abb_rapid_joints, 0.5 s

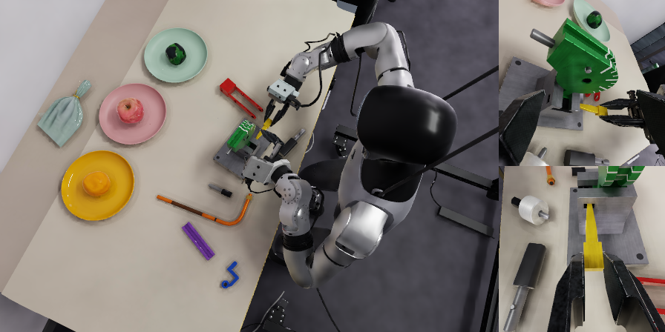R joints -59 -73 79 4 60 -11 41, 268 -93 61, 16 85 -51, 98 -19 -1, 15. L joints -18 33 -25 -47 -92 22 57, 264 14 132, 79 -49 -38, -15 -75 65, 81. Camera 153 304 972, 12 -27 -96, -91 -40 0
T_ROB_R: MoveAbsJ [-58.9,-72.7,79.4,3.9,59.8,-11.4,41.2], vmax, fine, tool0;
T_ROB_R: g_MoveTo 15.5;
T_ROB_L: MoveAbsJ [-18.3,32.5,-25.3,-47.3,-91.7,22.2,57.1], vmax, fine, tool0;
T_ROB_L: g_MoveTo 81.3;

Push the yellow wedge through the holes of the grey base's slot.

T_ROB_R: MoveAbsJ [-59.3,-71.6,79.3,3.0,59.7,-10.7,39.9], vmax, fine, tool0;
T_ROB_R: g_MoveTo 0.0;
T_ROB_L: g_MoveTo 81.8;
